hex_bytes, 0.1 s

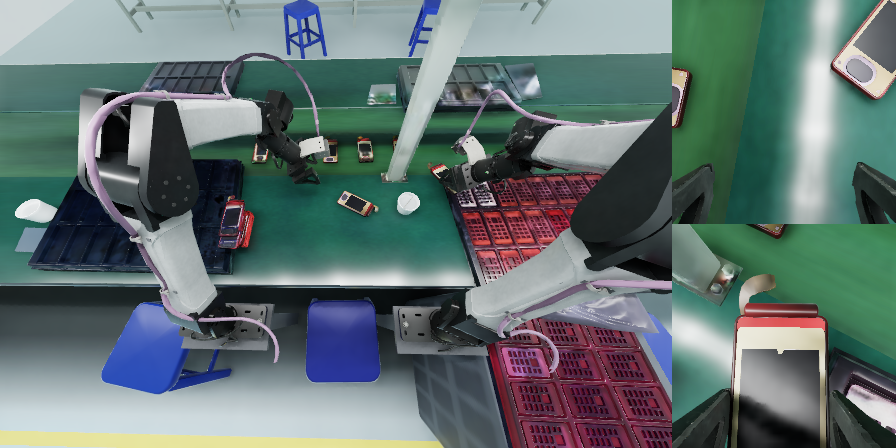R 335 481 371, -29 84 46, 89 6 46, 54. L -76 484 404, 54 84 8, 15 0 -99, 75. Camera 558, -2 91 42, 100 2 0

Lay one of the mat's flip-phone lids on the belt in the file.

86D84A8687C57FE85B94683382C8277C07F886526F
